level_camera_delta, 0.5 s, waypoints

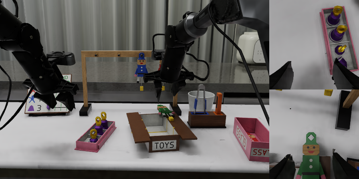R 98 213 779, -10 86 49, 98 0 19, 50. L -194 206 632, 21 85 49, 92 -1 -39, 50. Camera 323, 0 25 97, 100 0 0

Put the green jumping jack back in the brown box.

R498512498495502499501 L500500500500500500501
